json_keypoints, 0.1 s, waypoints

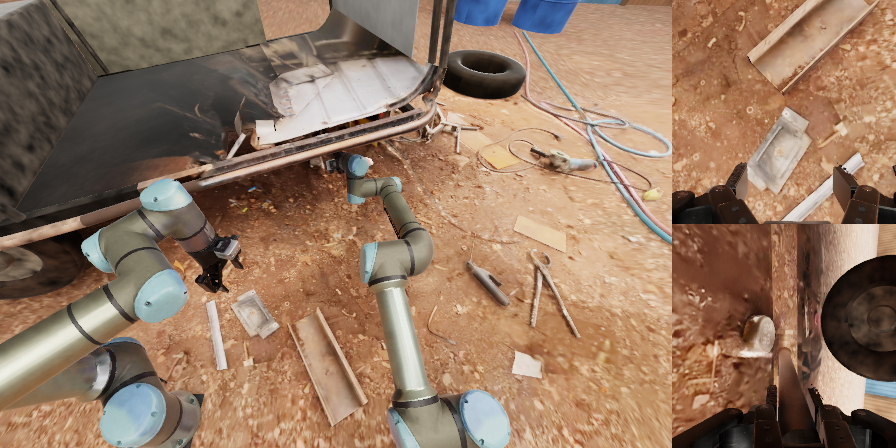R 1031 -42 158, 82 32 -48, 44 20 88, 27. L 301 231 292, -5 -18 -98, -97 26 0, 71. Camera -60 -39 972, 64 -2 -77, 1 -100 3
{"right": {"points": [932.5, -80.6, 215.7, 1020.5, -46.9, 137.7, 1041.0, -37.7, 179.1]}, "left": {"points": [306.8, 252.7, 409.8, 257.1, 242.5, 292.0, 344.8, 218.8, 292.0]}}

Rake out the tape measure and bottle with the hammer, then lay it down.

{"right": {"points": [923.4, -82.7, 213.3, 1017.9, -45.7, 148.5, 1026.4, -41.9, 166.2]}, "left": {"points": [307.1, 252.9, 410.0, 257.3, 242.5, 292.2, 344.6, 218.9, 292.2]}}
